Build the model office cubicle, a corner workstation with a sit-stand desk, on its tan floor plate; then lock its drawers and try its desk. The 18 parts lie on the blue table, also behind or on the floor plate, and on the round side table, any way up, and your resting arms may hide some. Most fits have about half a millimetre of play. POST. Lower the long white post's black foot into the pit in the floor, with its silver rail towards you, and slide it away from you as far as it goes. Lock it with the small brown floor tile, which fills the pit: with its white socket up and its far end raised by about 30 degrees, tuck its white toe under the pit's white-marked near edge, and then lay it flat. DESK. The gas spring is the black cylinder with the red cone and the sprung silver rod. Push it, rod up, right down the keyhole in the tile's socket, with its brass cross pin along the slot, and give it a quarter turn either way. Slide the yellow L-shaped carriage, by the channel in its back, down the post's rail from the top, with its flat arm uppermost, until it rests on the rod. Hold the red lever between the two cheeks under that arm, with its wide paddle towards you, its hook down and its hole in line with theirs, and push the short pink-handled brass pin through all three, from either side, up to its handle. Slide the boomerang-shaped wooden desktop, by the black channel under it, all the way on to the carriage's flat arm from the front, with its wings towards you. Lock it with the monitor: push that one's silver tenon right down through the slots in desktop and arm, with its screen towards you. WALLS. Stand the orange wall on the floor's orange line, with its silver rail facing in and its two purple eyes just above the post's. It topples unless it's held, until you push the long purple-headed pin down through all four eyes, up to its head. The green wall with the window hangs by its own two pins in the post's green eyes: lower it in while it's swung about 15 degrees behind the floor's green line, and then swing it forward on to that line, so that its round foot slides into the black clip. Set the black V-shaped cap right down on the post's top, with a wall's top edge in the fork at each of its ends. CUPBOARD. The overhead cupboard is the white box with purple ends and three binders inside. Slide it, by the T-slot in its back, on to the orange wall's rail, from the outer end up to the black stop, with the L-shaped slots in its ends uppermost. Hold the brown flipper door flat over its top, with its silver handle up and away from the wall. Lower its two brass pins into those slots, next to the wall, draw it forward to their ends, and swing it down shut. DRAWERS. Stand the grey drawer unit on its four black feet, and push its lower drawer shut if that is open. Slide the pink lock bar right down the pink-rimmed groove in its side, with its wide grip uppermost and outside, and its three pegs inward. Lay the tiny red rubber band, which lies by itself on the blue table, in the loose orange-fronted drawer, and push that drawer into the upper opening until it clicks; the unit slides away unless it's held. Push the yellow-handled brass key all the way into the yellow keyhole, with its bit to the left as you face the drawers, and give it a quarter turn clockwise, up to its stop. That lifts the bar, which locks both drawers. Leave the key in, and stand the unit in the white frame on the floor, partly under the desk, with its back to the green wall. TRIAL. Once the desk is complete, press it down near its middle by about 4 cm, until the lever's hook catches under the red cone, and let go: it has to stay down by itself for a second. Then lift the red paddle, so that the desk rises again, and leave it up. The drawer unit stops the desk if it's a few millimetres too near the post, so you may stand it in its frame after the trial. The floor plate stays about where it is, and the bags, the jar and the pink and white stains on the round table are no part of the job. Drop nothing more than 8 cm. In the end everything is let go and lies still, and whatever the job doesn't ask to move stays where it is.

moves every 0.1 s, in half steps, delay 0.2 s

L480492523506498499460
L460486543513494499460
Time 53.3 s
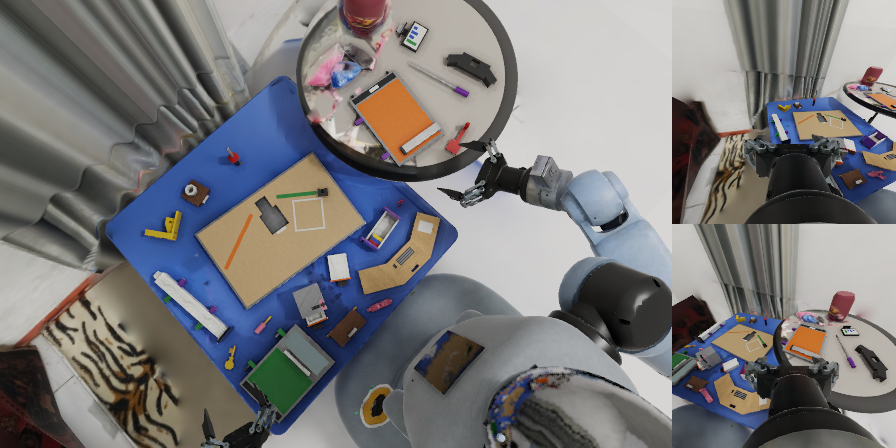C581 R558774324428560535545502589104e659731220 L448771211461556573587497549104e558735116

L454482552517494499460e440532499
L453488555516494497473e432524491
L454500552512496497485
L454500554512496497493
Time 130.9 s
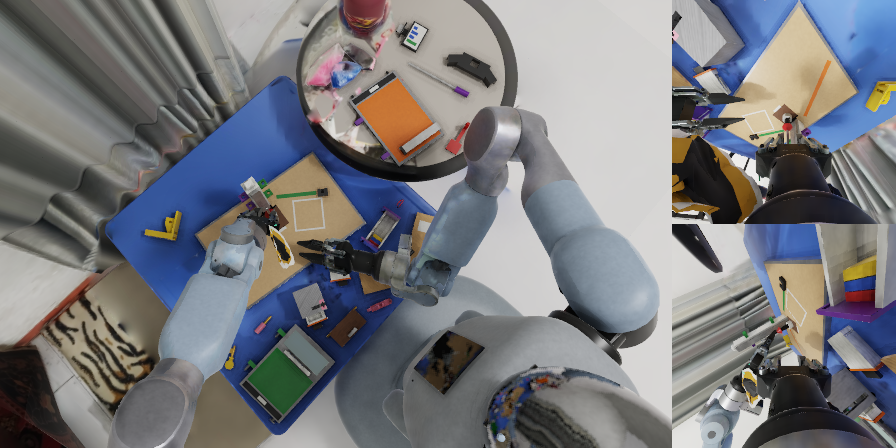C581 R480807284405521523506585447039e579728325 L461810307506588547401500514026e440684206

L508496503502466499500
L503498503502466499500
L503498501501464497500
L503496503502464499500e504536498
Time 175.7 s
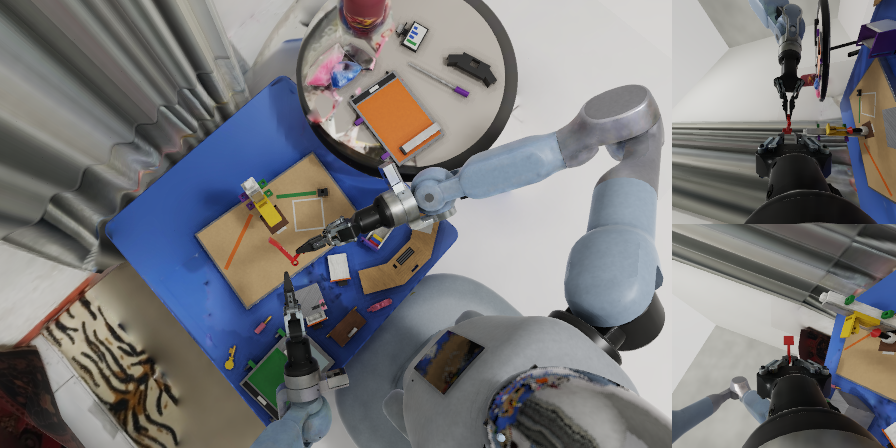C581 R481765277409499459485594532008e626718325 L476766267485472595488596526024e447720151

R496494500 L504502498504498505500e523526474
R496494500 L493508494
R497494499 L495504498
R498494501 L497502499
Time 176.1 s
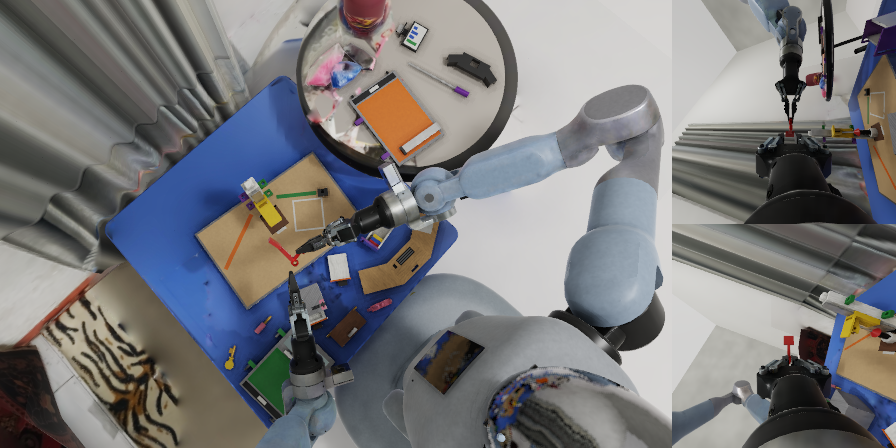C581 R481765277409499459485594532008e626718325 L478766267485466593484593532024e451726150

R498494501
R496494500
R496494500
R498494501
R498494501
R497496499
R497496499
R498496501
R498496501
R498496501
R498496501
R497496499
R498496501
hold
L497496517
L494492531
L494486536500502500500
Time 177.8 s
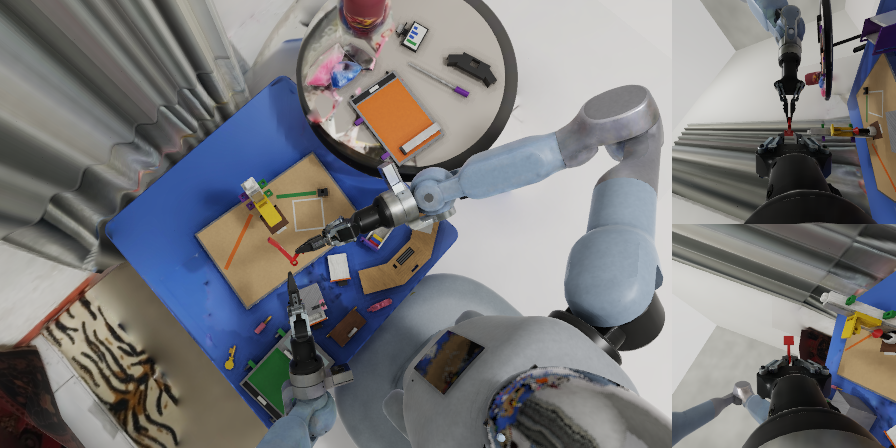C581 R481764277409499459484594531008e626719325 L478767267485466593484594531024e451726150

L495486528e513512485
L497486523e519516478
L494492516
L500494513
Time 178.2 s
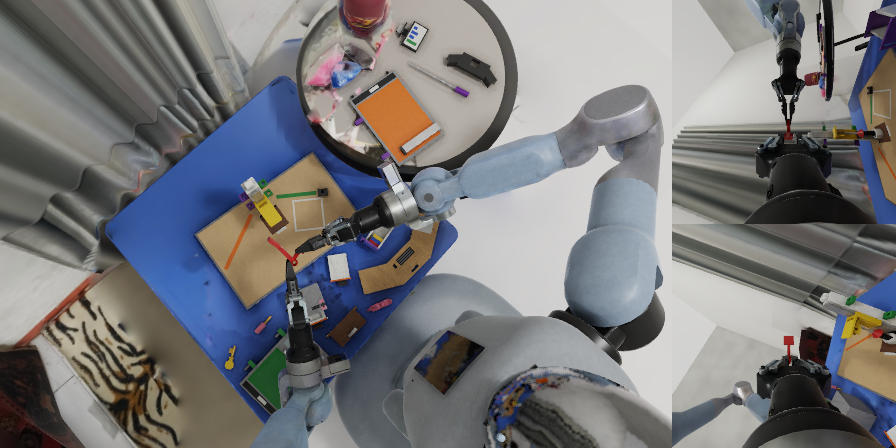C581 R481764277409499459484594531008e626719325 L477765273486467593484594531024e451727150

L502492514
L502494510e512512488
L502492510e515514484
L497496508
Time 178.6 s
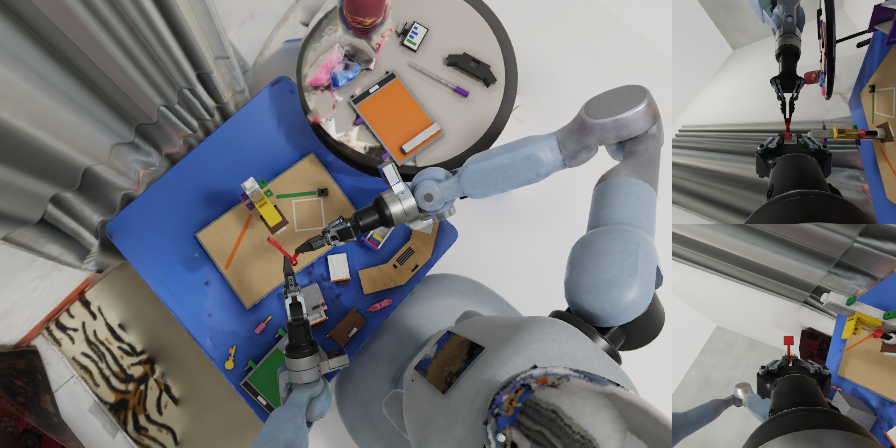C581 R481764277409499459484594531008e626718325 L476764276485467593484594530024e453728149

L498494510
L501494506502502499476
L503494505503502501476e505506497
L503496503503500501486e507506497
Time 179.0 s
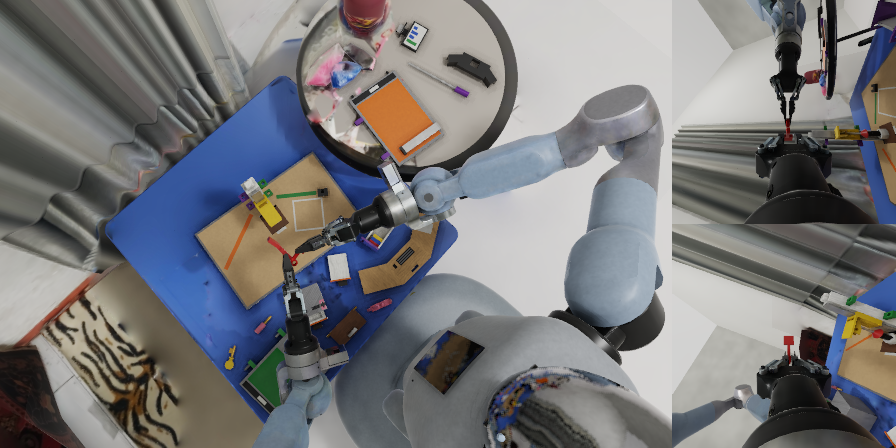C581 R481764277409499459484594531008e626718325 L475764277485467593484594530024e454729147

L503500501500500500493
L503502501499500498493
L503500501499500498493
hold
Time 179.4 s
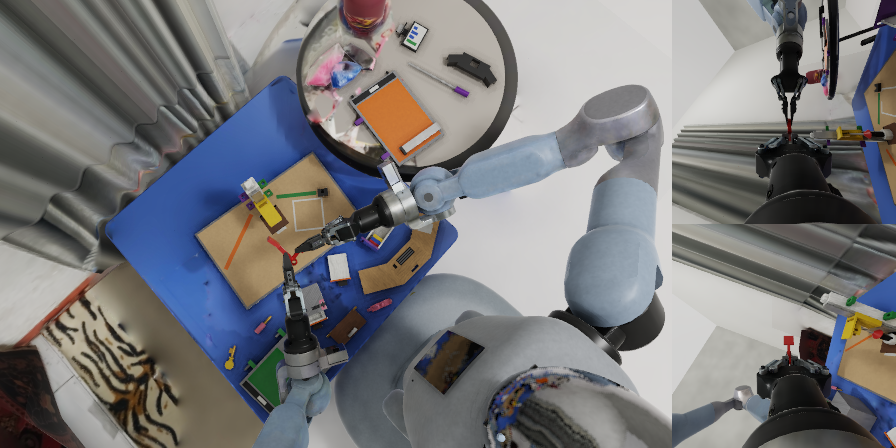C581 R481764278409499459484594532008e626718325 L475763277485466593483593532008e455730147

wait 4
R499500498500500500514
R499500498500500500509
R499500498500500500507
hold
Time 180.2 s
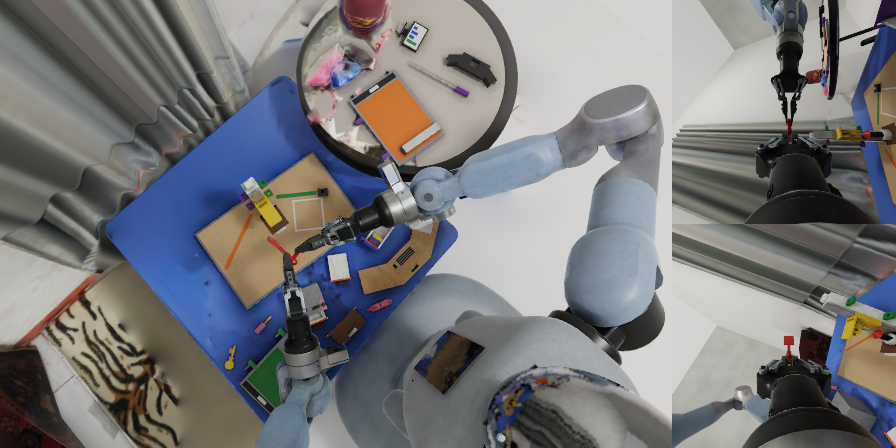C581 R481764277409498459484594531012e626718325 L476763278485467593484594531008e455730147

R499504503
R501502502
R518502510
R530504517
R533506520
R526504512
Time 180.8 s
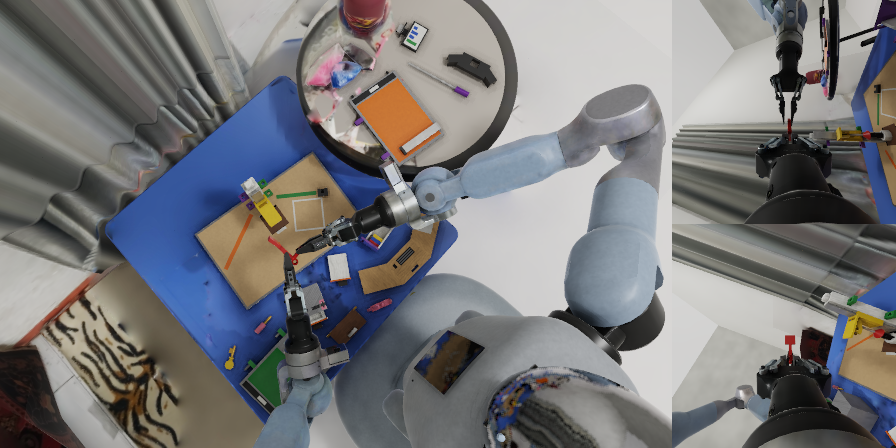C581 R483764278409498459484594531016e627718325 L476763278485467593484594531008e455730147

R522504510
R519502507
R515504509
R514504507
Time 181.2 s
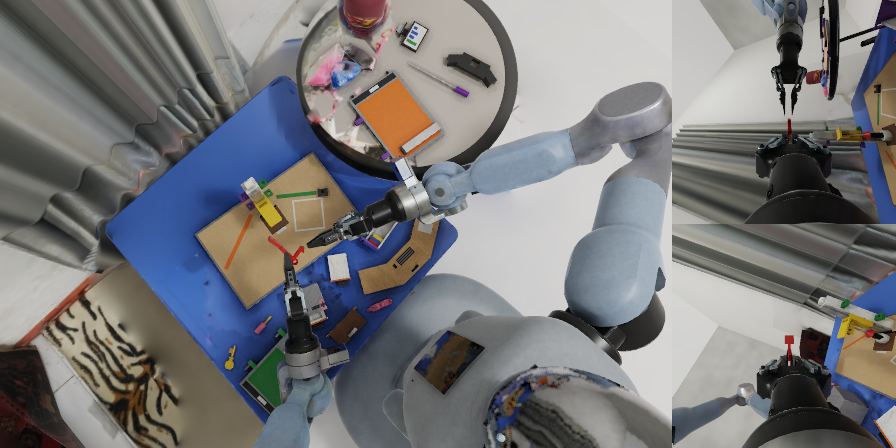C581 R488764280409498459484594531016e630715325 L476763278485467593484594531008e455730147

R514504507
R514504507
R511502506
R506504504
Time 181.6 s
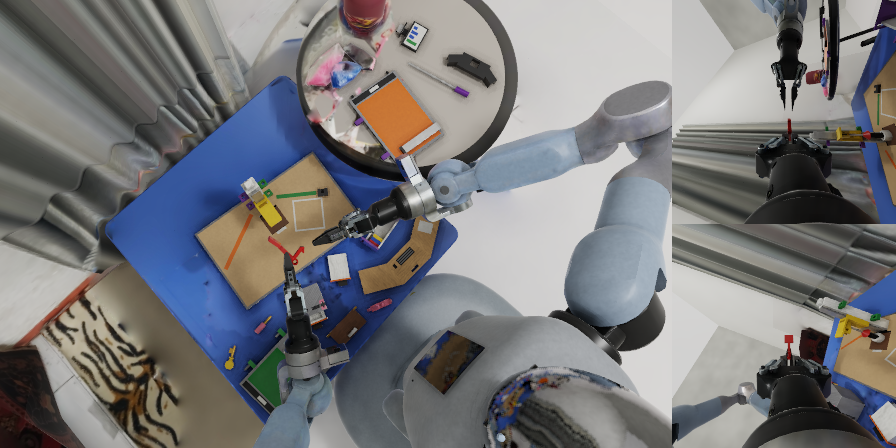C581 R490764281409498459484594531016e632713325 L476763278485467593484594531008e455730147

R503504503
R503504501
R503504501
R501504502
R501504502
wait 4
R519510480511504504500 L492504506498498490493
R537516457521506508500 L485506511494498478493
R541516446517504508500 L488502512495498476493
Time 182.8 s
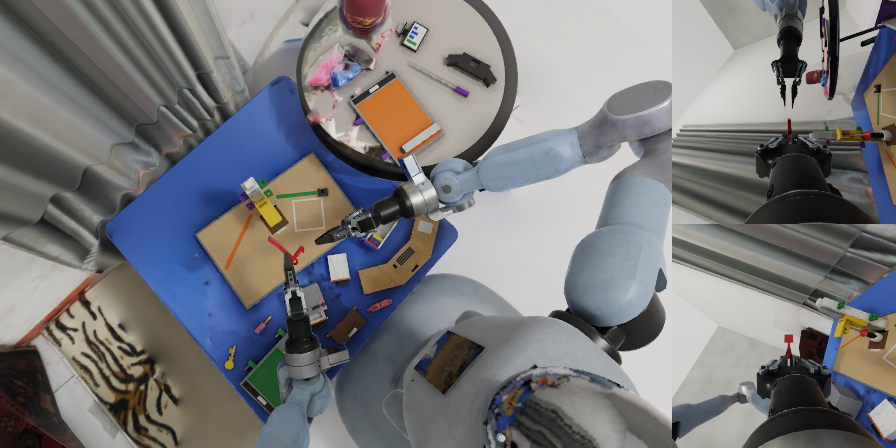C581 R492764282409498459483593533016e633713324 L475763278484467593485594531008e455730147

R536514448519506509500 L487500510495496474493
R538522448525508511500 L484504509490496469493e512500477
R527514459514504507500 L492498506494498478493e512502479
R521516464517506508500e512520483 L489498505496496478493
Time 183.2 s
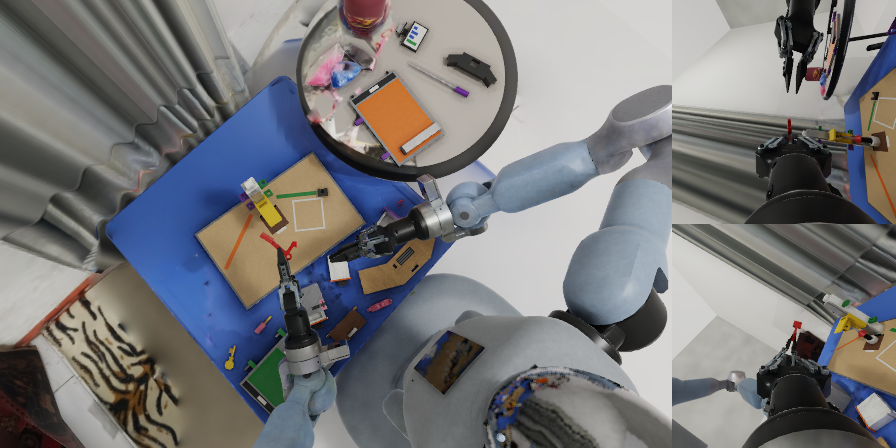C581 R498768274407499463480586547016e636712323 L472765280478474594499596526008e455730146

R522518461528510513500e514528478 L486506508492494468493
R522526457526510512500 L486502508490494465493
R513526466527510512500 L490500507492496464493
R504528476530510513500 L489500505492496464493
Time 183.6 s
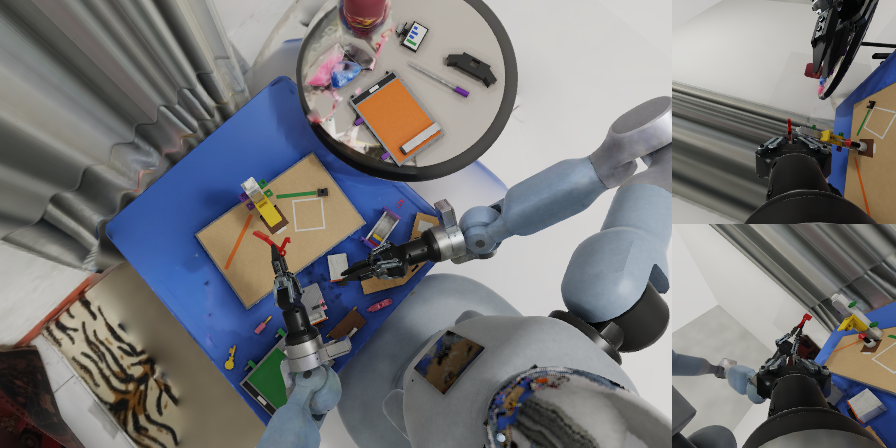C581 R505773264405498468476573565016e639717319 L469767282469487594521596520008e456730143

R500528480527510512500e510546465 L491502504490496465493
R490530492528510513500e513552457 L493500503490494465493
R484530503528512513500 L495498503492494464493e509496481
R475530513530512513500 L496498502492496464493e508496479
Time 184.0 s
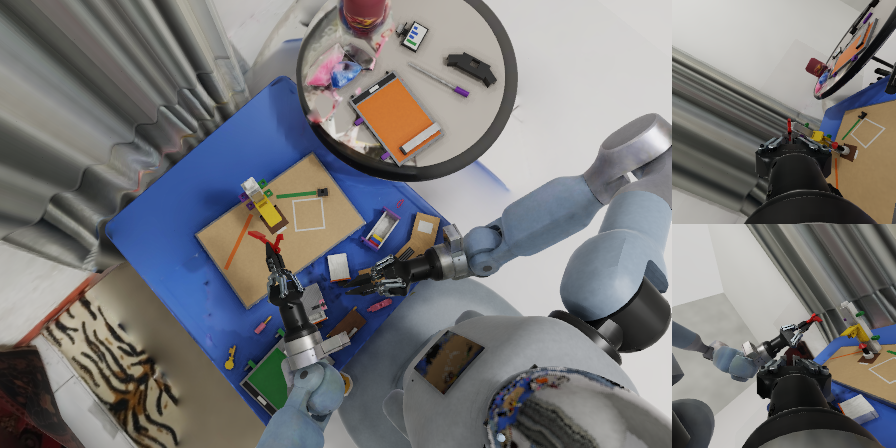C581 R506777259404495473475556579016e639724315 L466769283465501594543589515008e456727141

R469528514530510513500e502550455 L496500500492496464493
R457526526530510513500e500556447 L496498500493494466493
R451530538529514511500 L499500498491494467493
R469518528519508507500 L500500496490496465493
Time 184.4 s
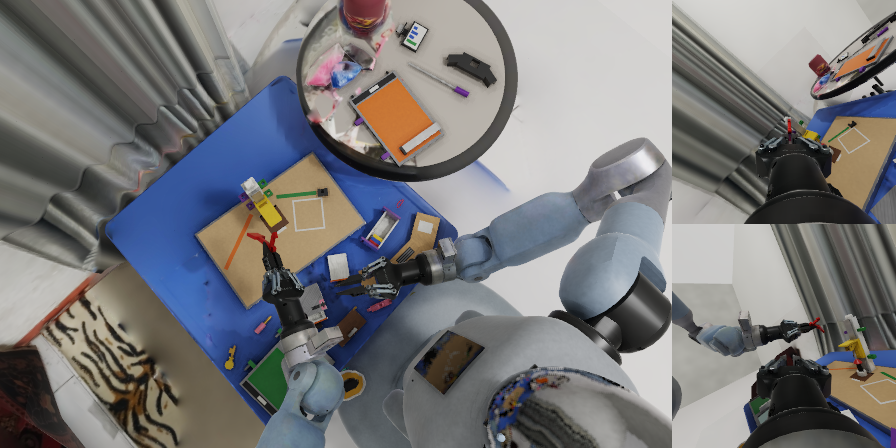C581 R500783260403490478476532592016e638735307 L464771283464519591567574511008e457726137

R492506510e507516472 L500500496490496465493
Re517512470 L498496496491494467493
L502498495491494467493
L503498492493496466493
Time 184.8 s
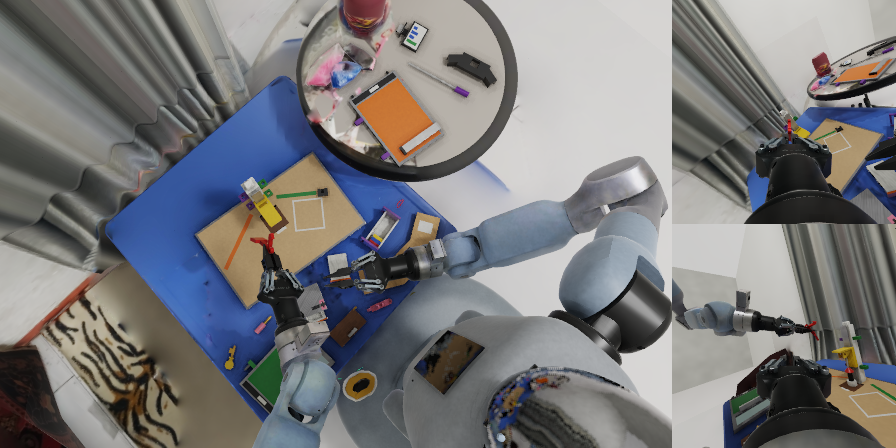C581 R495786264403488481479521595016e637741300 L464773282468536587584554509008e456723135

L503498492494496468493
Re513512470 L502498490492494468493
Re516514464 L506500489491494467493
L506498489491496467493
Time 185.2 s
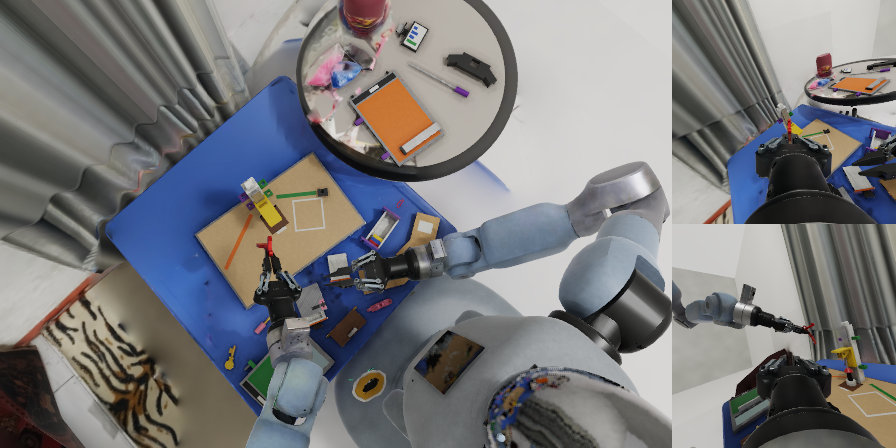C581 R495786264403488481479521595016e639742298 L465775280475549583595531510008e456720133

L507500486491496467493
L506500484491494467493
Re511510471 L510502482489494467493
Re514512463 L510502482489494467493
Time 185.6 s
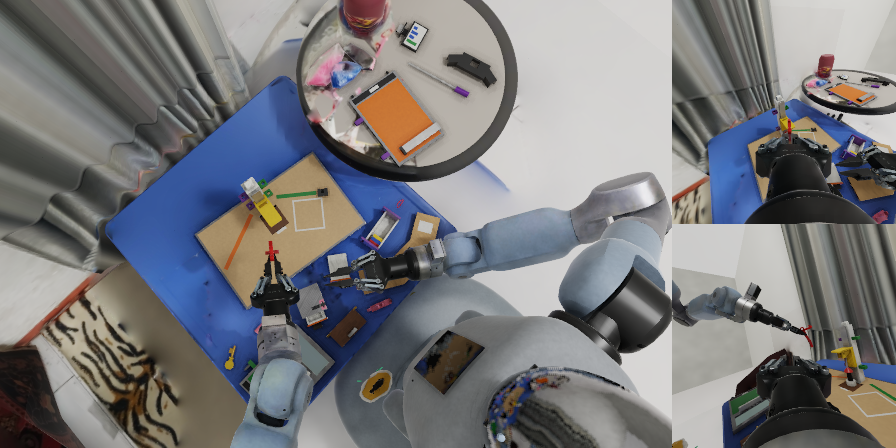C581 R495786264402488481479521596016e641743294 L468776277487560579599505512008e455716131

L510504482491496467493
L510506478491494467493
L509506476489494467493
Re509508472 L513506476489496467493e492472493
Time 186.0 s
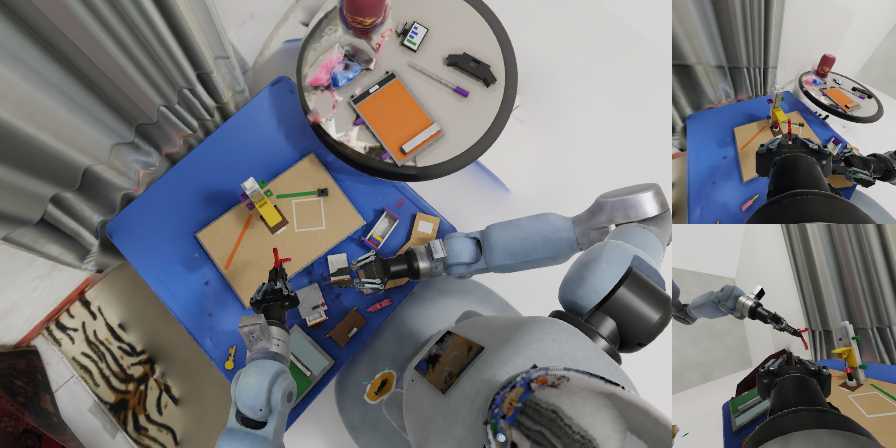C581 R495786264402488481479521595016e643745289 L471777273501567574597480516008e455713129

Re510510465 L511506475489494467493e492470493
L512508474490494469493
L513508476492496473493
L511506480493496479493
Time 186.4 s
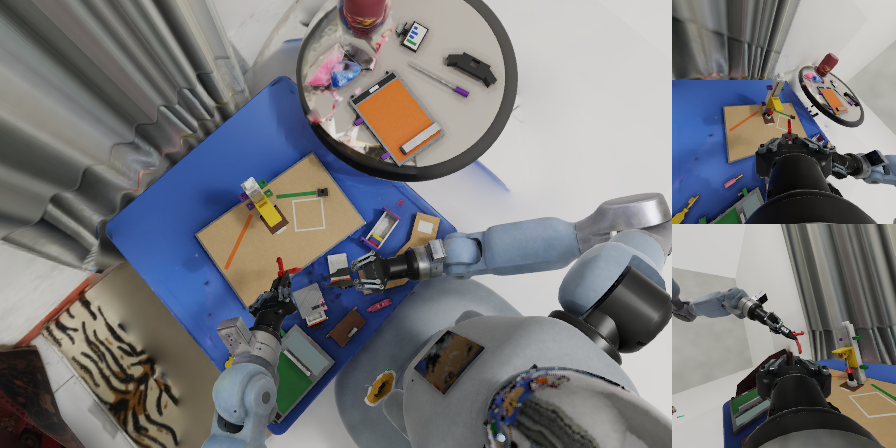C581 R495786264403488481479521595016e644746285 L475778268516570569588458522008e454709128

Re507508472 L508506483494496483493
Re508510465 L509504487496498486493
L505506487495500489493e494480501
L508504488496500491493e492480502
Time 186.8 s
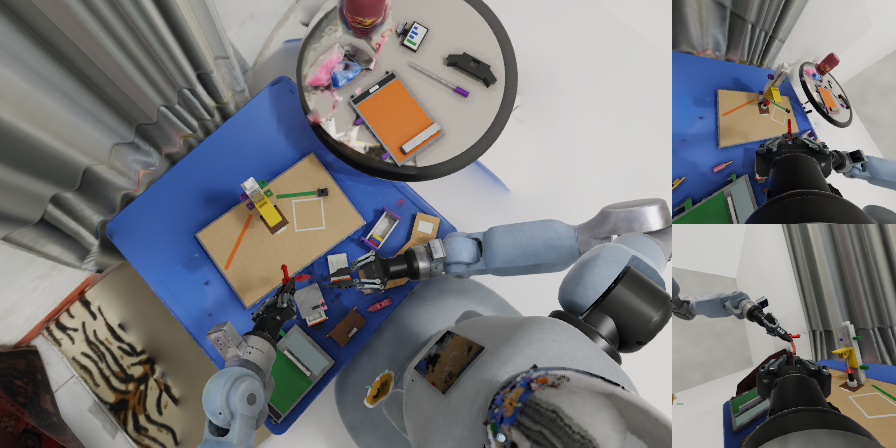C581 R495786264403488481479521595016e645747283 L478779265525570567580446526008e454706126

L504504489496498491493
Re504508474 L508502490497498488493
Re506508469 L503502492497498493493
L499504494
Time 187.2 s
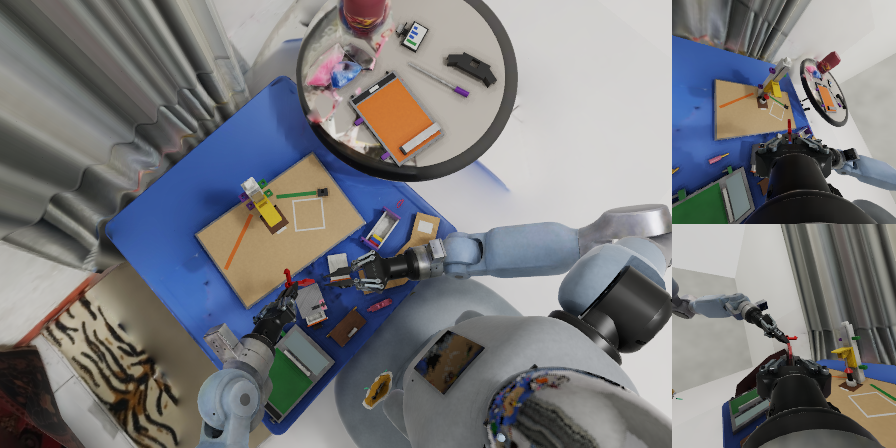C581 R495786264403488481479521595016e645747280 L480780263530569565575440528008e453704126

L501502497
hold
hold
hold
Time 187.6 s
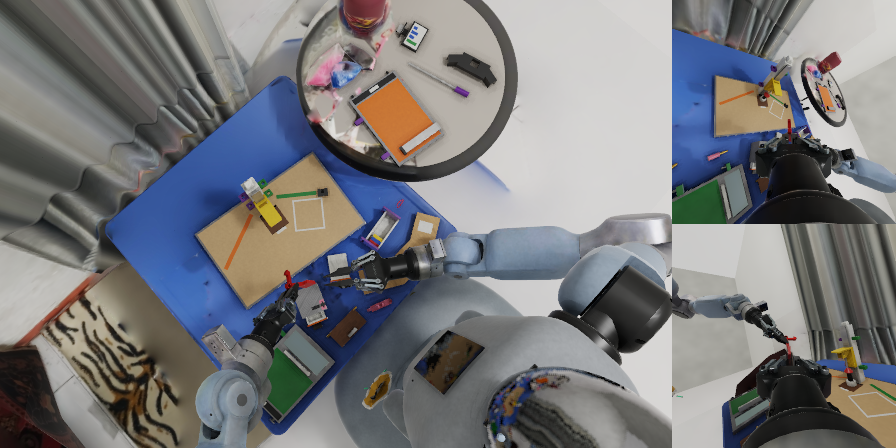C581 R495786264402488481479521596016e645749277 L480780262531569565574439530008e454704126

hold
R480502496497502499500
R464502494
R462496493
R476498500e487518475
R481498498e489516472
R483500501
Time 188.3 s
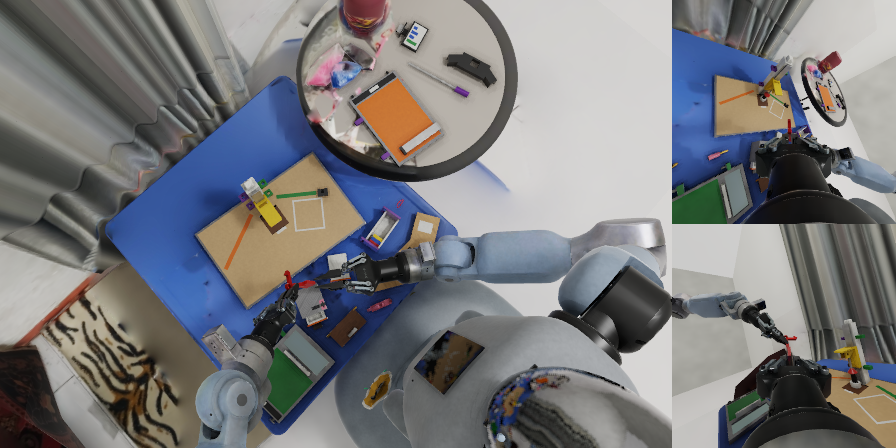C581 R489786263402488482480522595016e642752275 L480780262531570565574439530008e454704126

R484498499
R485498500
R486496498
R491498500e494508483
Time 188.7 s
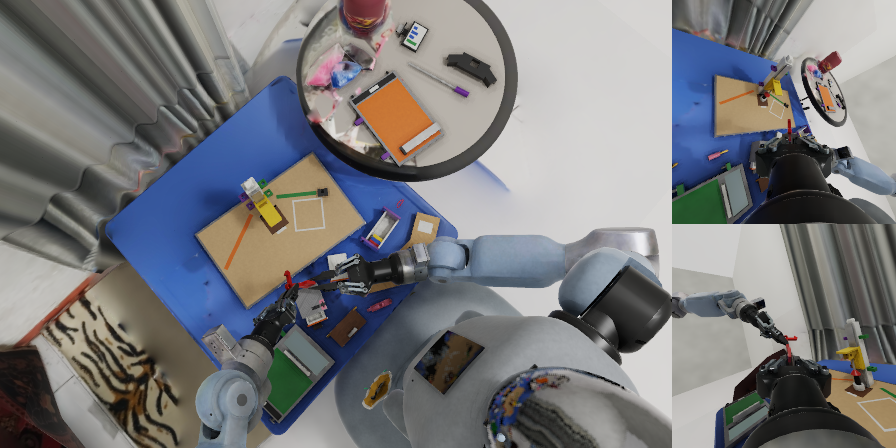C581 R486786262402489482480522595016e640754271 L480780262531570565574439530008e454704126

R491498500e493508481
R489500501
R488500499
R494498501500500500484
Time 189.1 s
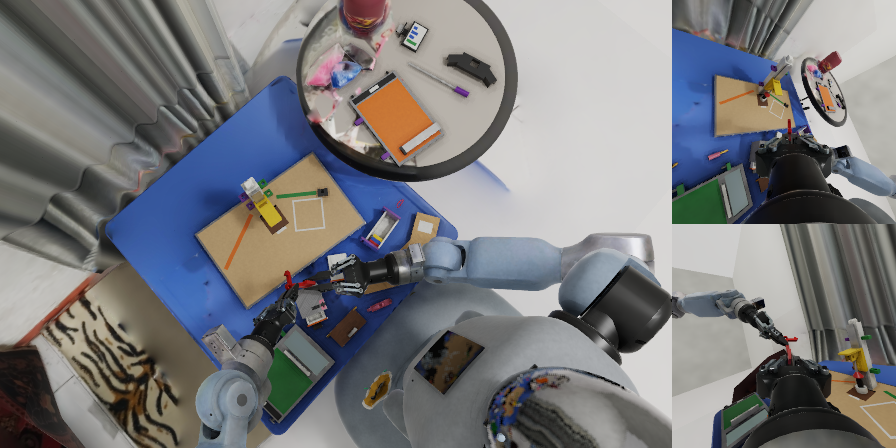C581 R484786262402488482480522595016e639755269 L480780262531570565574439530008e454704126

R496498502500500500484
R498498501500500500491
R498498501500500500494
R498498501500500500494
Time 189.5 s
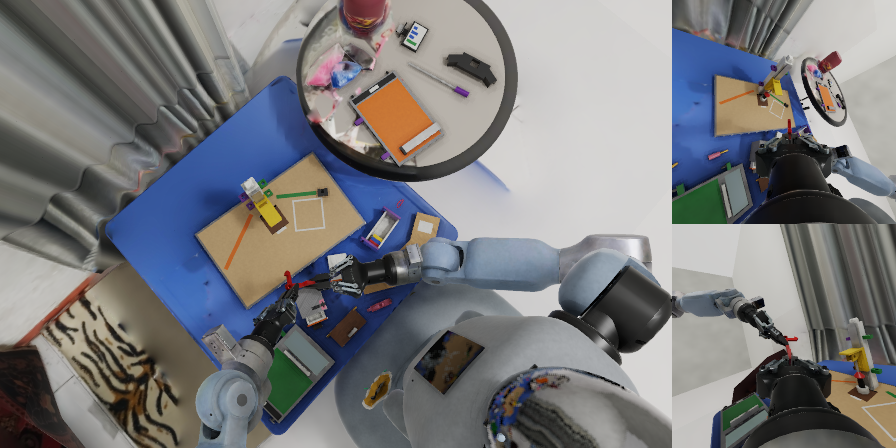C581 R483786262402489482480522595007e638756268 L480780262531570564574439530008e454704126

R498498501500500500494
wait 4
L502500499500502500514
L500500500500502500509
L500500500500500500507
hold
hold
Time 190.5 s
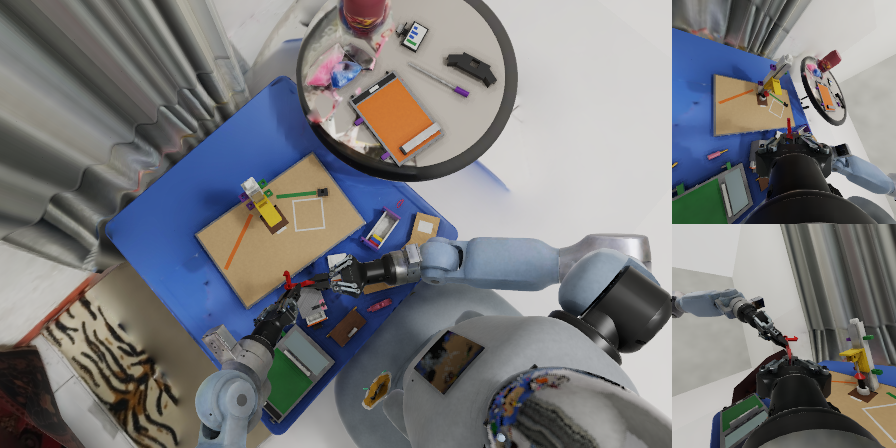C581 R483786262402489482480522595007e638756269 L480780262532570564574439529016e454703125

hold
L484470470
L471438441
L472452458
L491482489
hold
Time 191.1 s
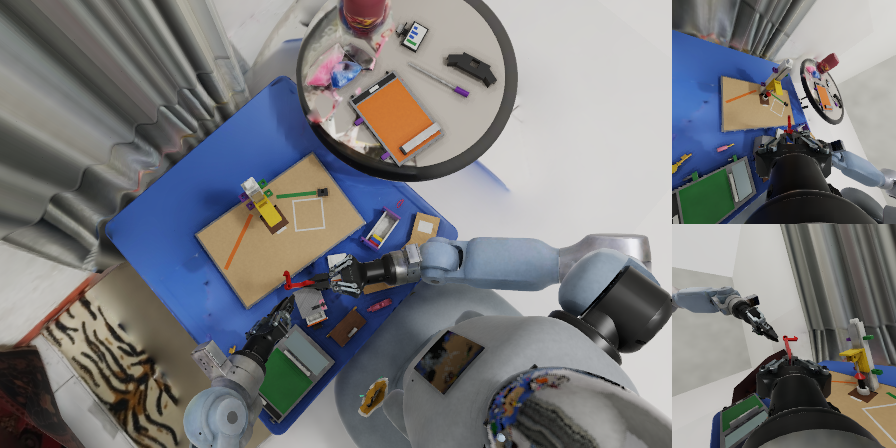C581 R483786262402489482480522595007e638756269 L477773255532570564574439530016e456696120

hold
hold
R510496498486504498494 L490520492508512507514
R517490494471508494494 L478540481514522516514
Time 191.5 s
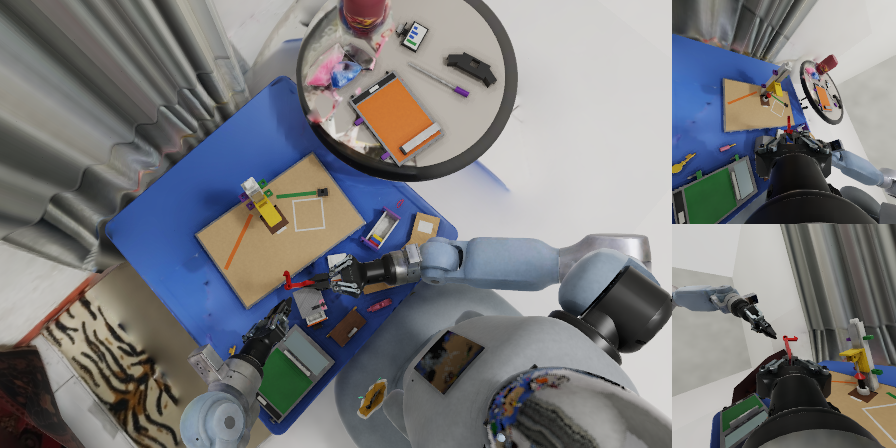C581 R483786262402489482480522595007e639756268 L476772255531570564574439529016e457694119

R517492494464510493494 L467558471512524517510
R513492499464510494494 L467558471512524517500
R509502505465508496494 L465560472512524517500
R506508508465508496494 L468560473512524517500
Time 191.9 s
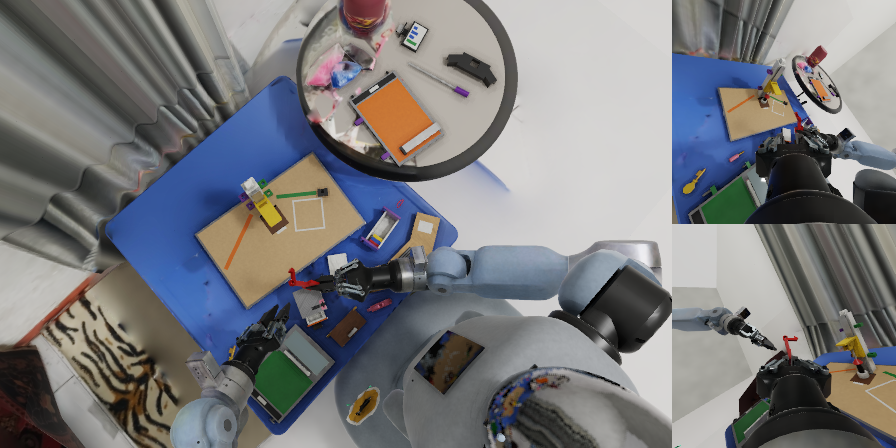C581 R485785262401490490487542590007e642754265 L473779251535567566584446510029e457694119

R505518515464508494494e502502466 L465562472512524517500
R503524516464508494494e499504465 L465562472512524517500
R501530522465508496494 L464564470512524517500
R498536521463506497494 L465564472514524516500
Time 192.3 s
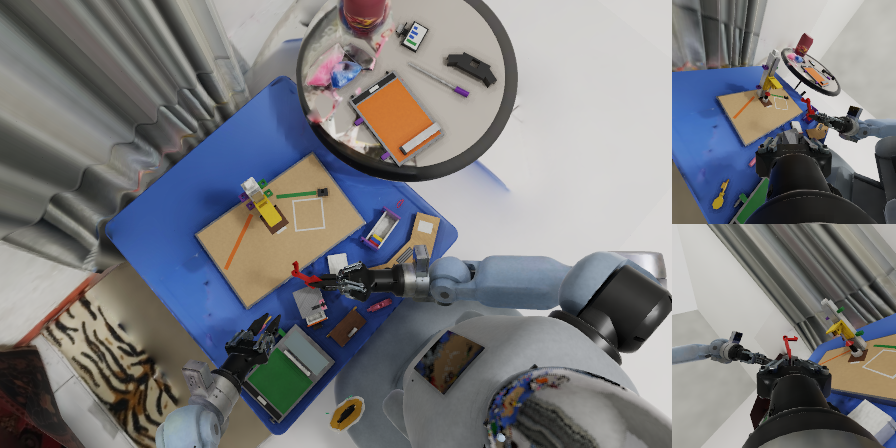C581 R487787264400492498494565576007e643754260 L467790246539565565590458488029e457697120

R496540524463506497494 L464564470514524516500
R492540526465506496494 L464564470512524517500
R489536529465506496494 L462562471512524517500
R487534530464506499494 L465560472513524518500
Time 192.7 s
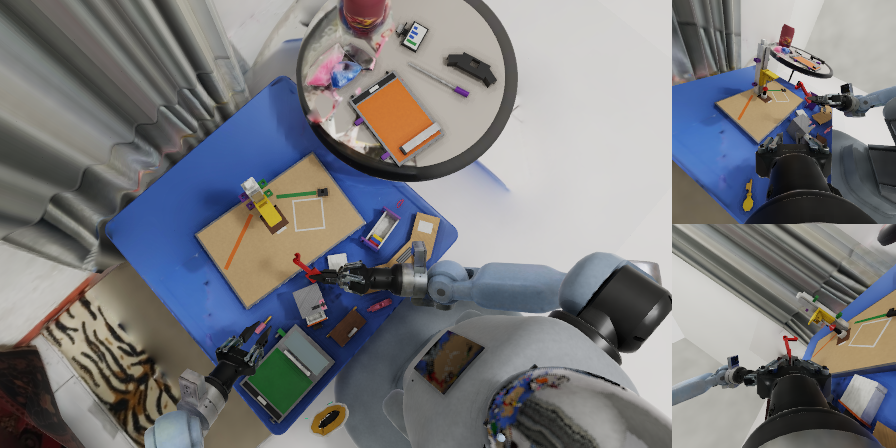C581 R486795268400495505499583556007e641756256 L461802241544563564590472466029e455702123

R483528530465508501494e473516479 L465560472513524518500
R481528531464508499494e474516481 L468558473512524517500
R478516530463506501494 L466558474513524518500e502548523
R477506531466506502494 L467554476513524518500e505546524
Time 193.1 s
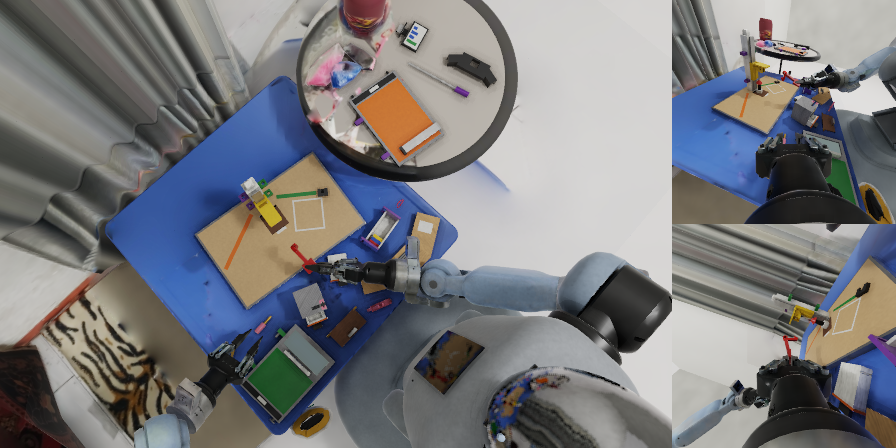C581 R484801273400498510502594535007e637758253 L456811236547562562585486449029e454708127

R483500521480504500494 L478532486509512509500
R482488517483502501494 L489514494
R477480522477504502494 L496502500
R475476522479504503494 L501502502
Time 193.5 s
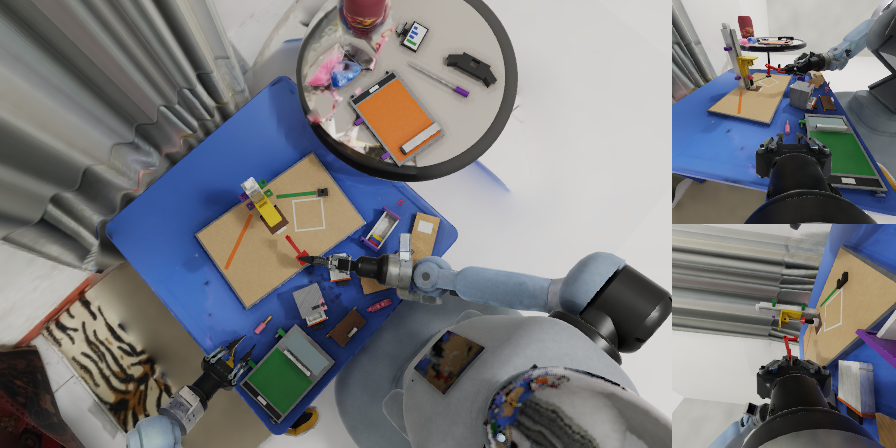C581 R480804278401501514503599511007e633761251 L450821231550563560577500436029e455715131

R482484517491502504494e490504522
R487492519e493504532
R489498514
R490498511
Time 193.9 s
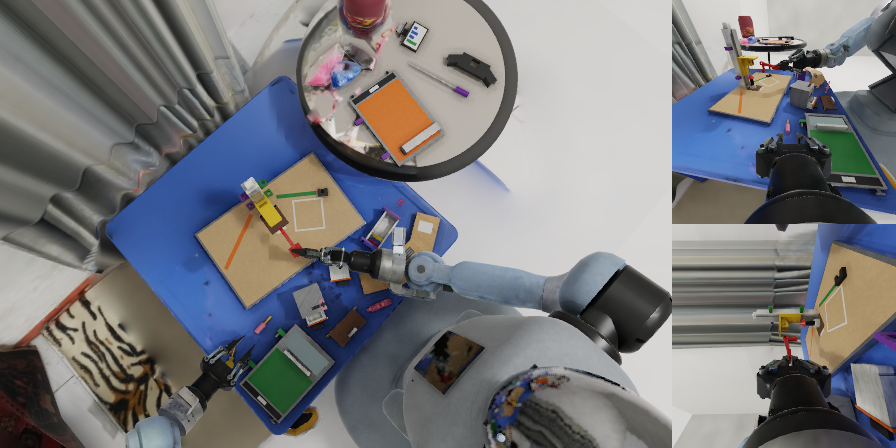C581 R476801282401501516501600499007e631762252 L450821231550563560577500436029e455716131

R492500510
R492500510
R490498511
R492498510e497500521
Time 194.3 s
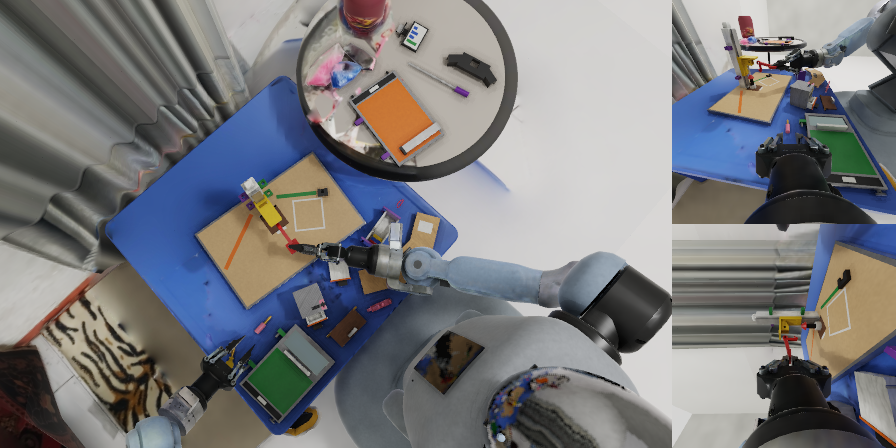C581 R474801285401501515501600500007e630762255 L450821231550562560577500436029e455716131

R494496507e498500519
hold
hold
hold
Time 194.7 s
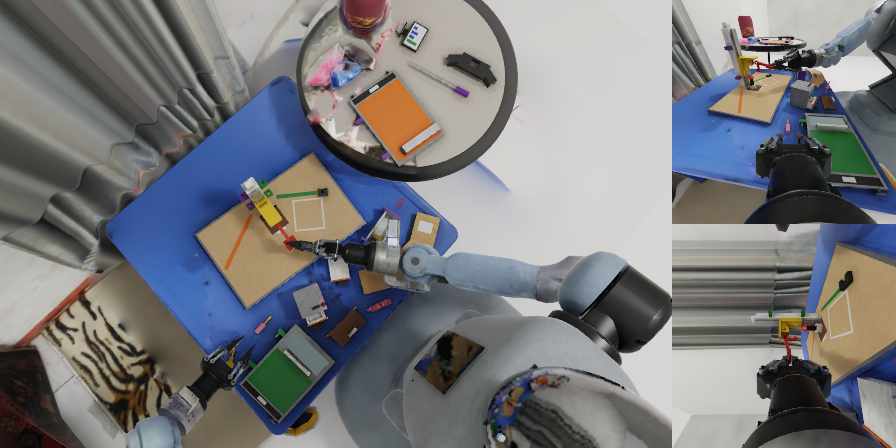C581 R473801286401501516501600500007e629762257 L450821231550562560577500436029e455716132

L507510510500502500500
L512520521498504501500
L513520523
L508514518
L507514510
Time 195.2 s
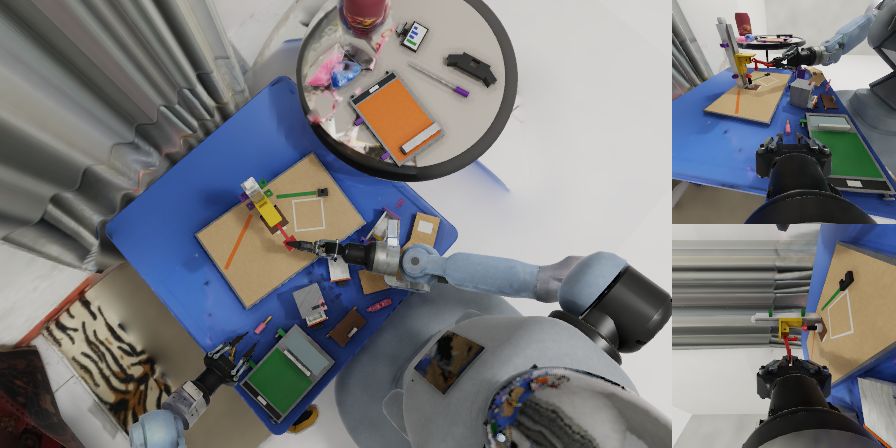C581 R473801286401501515501600500007e629762257 L452823233551563559576500435029e455718133

L509512509
L508510507
L507510506
L505506502
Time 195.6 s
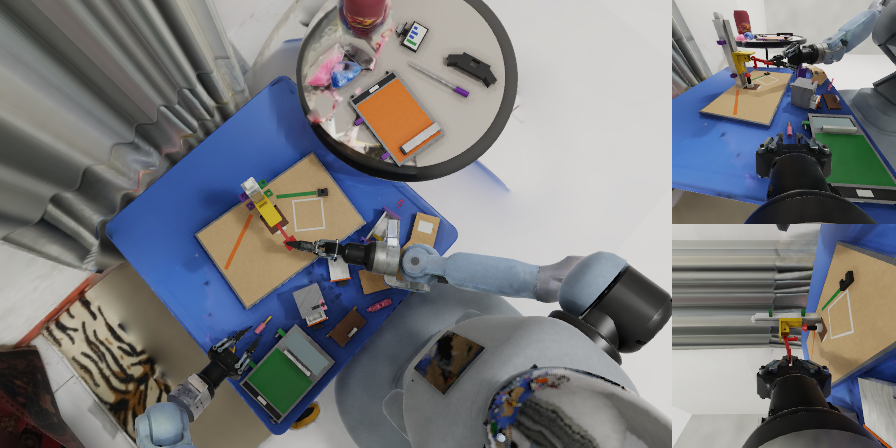C581 R473800286401501515501600500007e629762258 L454826237551563559576500434029e454720135

L505508502
L507508506
L509508505
L505506502499502498471
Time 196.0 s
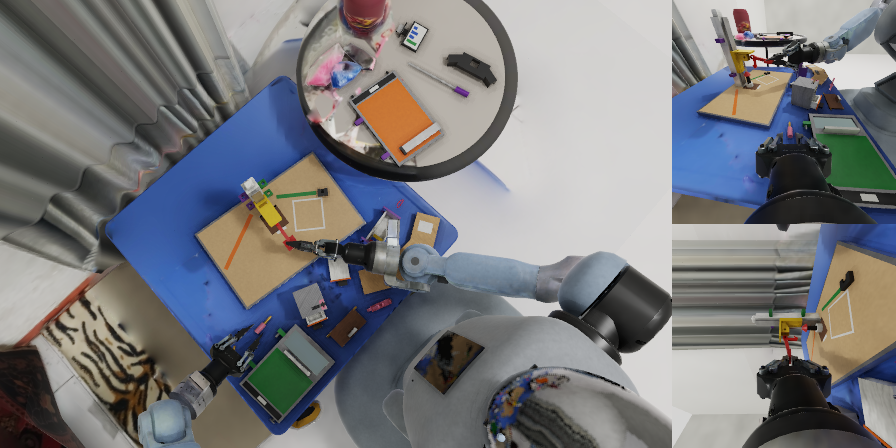C581 R473800286401501515501600500007e629762258 L454827238551563559576500435029e455721136

L504504498499502498471
L500500500500500500481
L499500498500500500490
L499500498500500500490
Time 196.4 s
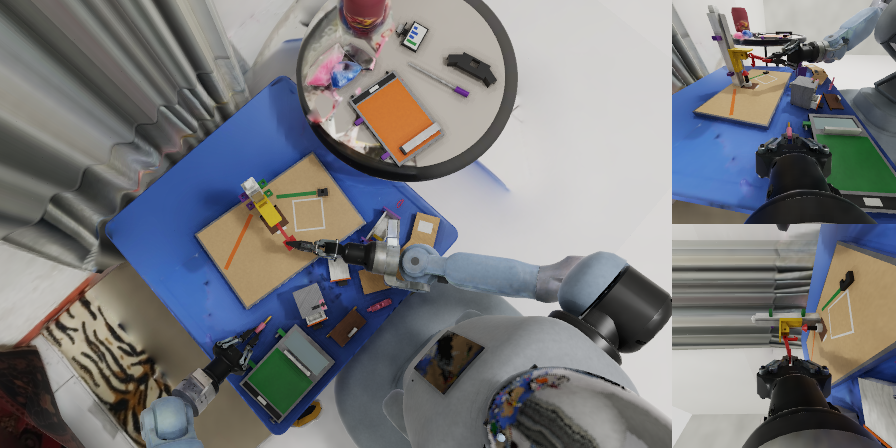C581 R473800286401501515501600500007e629762258 L455828239552563558575500434011e455722137

L499500498500500500490
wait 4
L501470497
L500440500
L493424532503504492490
L489420567508508483490
